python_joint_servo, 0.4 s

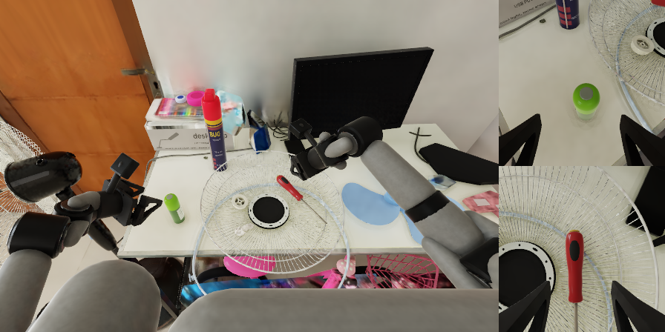R joints -13 24 -25 -115 26 73 -2, 549 -69 139, 46 31 -83, 57 -82 1, 51. L joints 39 48 45 -137 27 39 -50, 433 324 158, 64 -44 -63, -58 -82 -2, 67. Torso joints 638. Base. Camera 64 58 645, 70 2 -72, 1 -100 -3
right.servo_j([-0.234, 0.426, -0.429, -2.008, 0.458, 1.273, -0.037])
right.gripper.move(0.051)
left.servo_j([0.683, 0.838, 0.782, -2.398, 0.463, 0.680, -0.872])
left.gripper.move(0.067)
torso.move(0.638)
base.move(0.000, 0.000, 0.000)

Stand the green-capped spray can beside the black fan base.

right.gripper.move(0.053)
left.servo_j([0.687, 0.840, 0.783, -2.399, 0.465, 0.684, -0.876])
left.gripper.move(0.068)
